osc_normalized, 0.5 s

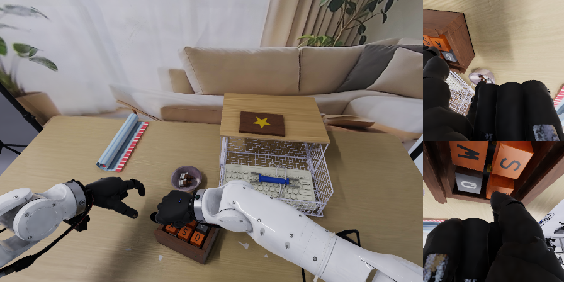R 374 106 87, -36 35 -86, -61 -79 -6, 0, tips 20 -144 194, 15 -139 185, -20 -127 106, -7 -125 94, 13 -116 90. L 417 205 126, -19 -67 -72, 97 0 -25, 58, tips -35 118 210, -15 190 209, -19 130 106, -5 129 94, 12 123 88. Camera 93 -24 719, 70 1 -72, 1 -100 -1

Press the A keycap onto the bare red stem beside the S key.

[0.002, 0.001, -0.129, -0.002, -0.013, 0.000, 1.00, 0.000, 0.000, 0.000, 0.000, 0.000, 0.000, 0.000, 0.000, 0.000, 0.000, 0.000, 0.000, 0.000, 0.000, 0.000, 0.000, 0.000, 0.000, 0.000, 0.000, 0.000, -0.30, 0.000, 0.000, 0.000, 0.000, 0.000, 0.000, 0.000, 0.000, 0.000, 0.000, 0.000, 0.000, 0.000, 0.000, 0.000]
